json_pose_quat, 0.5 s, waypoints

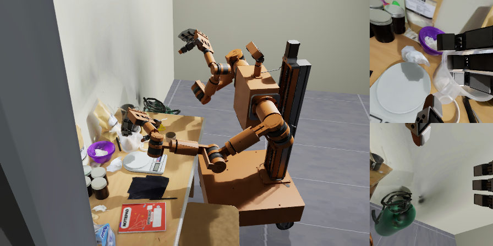R 379 -403 416, 77 -3 -64, 33 87 36, 114, tips -129 -30 147, -227 -162 111, -203 -195 109, -175 -220 96. L 689 146 120, 26 34 -90, 91 -41 11, 20, tips -134 60 128, -141 112 121, -106 125 107, -63 131 103. Camera 580 1623 1223, -9 -82 -56, -99 10 0
{"right": {"position": [0.379, -0.403, 0.416], "rotation": [0.416, 0.232, 0.874, 0.095], "gripper": 0.114, "thumb": [-0.129, -0.030, 0.147], "index": [-0.227, -0.162, 0.111], "middle": [-0.203, -0.195, 0.109], "ring": [-0.175, -0.220, 0.096]}, "left": {"position": [0.689, 0.146, 0.120], "rotation": [0.070, -0.813, -0.539, -0.209], "gripper": 0.020, "thumb": [-0.134, 0.060, 0.128], "index": [-0.141, 0.112, 0.121], "middle": [-0.106, 0.125, 0.107], "ring": [-0.063, 0.131, 0.103]}}

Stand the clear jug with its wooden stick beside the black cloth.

{"right": {"rotation": [0.415, 0.233, 0.874, 0.095], "index": [-0.226, -0.162, 0.111], "middle": [-0.203, -0.194, 0.109]}, "left": {"position": [0.689, 0.145, 0.160], "rotation": [0.068, -0.812, -0.540, -0.213], "gripper": 0.018, "thumb": [-0.133, 0.060, 0.129], "ring": [-0.064, 0.132, 0.104]}}
